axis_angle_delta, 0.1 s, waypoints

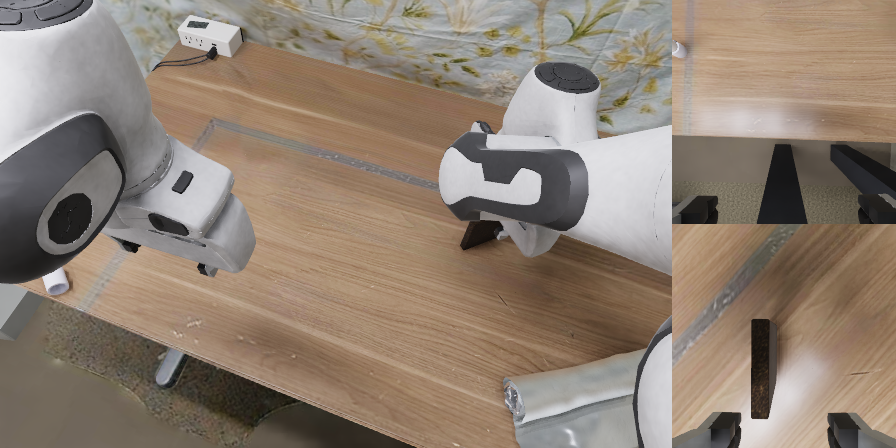R 630 -93 122, -1 3 -100, -74 -67 -1, 48. L 326 246 320, -2 -1 -100, 1 -100 1, 78. Camera 146 -5 773, 51 18 -84, 33 -94 0

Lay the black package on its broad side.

right position: 1.8 0.7 -0.3; rotation: -0.99 -0.10 -0.12 1.8; gripper: 5.1
